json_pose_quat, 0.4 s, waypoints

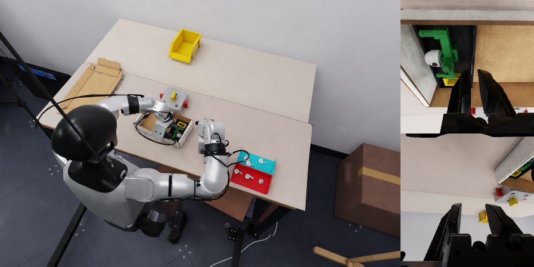R 327 -197 142, 61 18 -77, -27 96 1, 33. L 327 -30 35, 21 -2 -98, 7 100 0, 11. Camera -145 -360 937, 46 19 -86, 38 -92 0
{"right": {"position": [0.327, -0.197, 0.142], "rotation": [0.335, -0.127, 0.932, 0.051], "gripper": 0.033}, "left": {"position": [0.327, -0.030, 0.035], "rotation": [0.108, 0.032, 0.994, -0.005], "gripper": 0.011}}

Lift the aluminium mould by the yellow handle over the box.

{"right": {"position": [0.327, -0.196, 0.142], "gripper": 0.032}, "left": {"position": [0.328, -0.032, 0.029], "rotation": [0.108, 0.031, 0.994, -0.012], "gripper": 0.012}}
